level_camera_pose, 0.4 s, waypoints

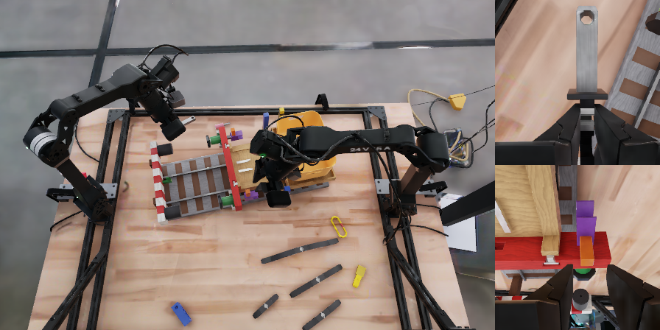R 13 853 340, -51 85 -12, 21 -1 -98, 23. L -245 884 550, 22 98 2, 55 -11 -83, 9. Camera 1017, -1 90 43, 100 1 0
R503713335449585488521499402023 L439721387522598502555489417009

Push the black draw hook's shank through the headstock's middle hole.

R503713335449585488521499402025 L448702373523597509534501406000
